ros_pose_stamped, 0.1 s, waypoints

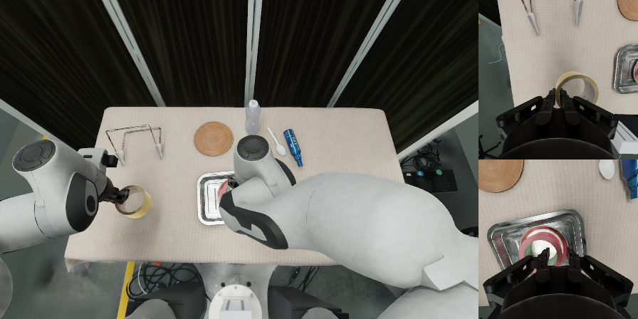R 414 -22 66, 0 -1 -100, -5 -100 1, 38. L 342 375 146, 0 2 -100, 4 -100 -2, 10. Camera 187 3 858, 39 2 -92, 5 -100 0
right_pose: {position: {x: 0.4140, y: -0.0217, z: 0.0662}, orientation: {x: 1.000, y: -0.025, z: -0.001, w: 0.006}}
right_gripper: {position: 0.0381}
left_pose: {position: {x: 0.3423, y: 0.3748, z: 0.1457}, orientation: {x: -1.000, y: -0.020, z: 0.001, w: 0.012}}
left_gripper: {position: 0.0099}

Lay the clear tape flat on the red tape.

right_pose: {position: {x: 0.3848, y: -0.0620, z: 0.1270}, orientation: {x: 1.000, y: -0.021, z: -0.002, w: -0.001}}
right_gripper: {position: 0.0382}
left_pose: {position: {x: 0.3529, y: 0.2963, z: 0.1542}, orientation: {x: -1.000, y: -0.022, z: 0.003, w: -0.001}}
left_gripper: {position: 0.0004}
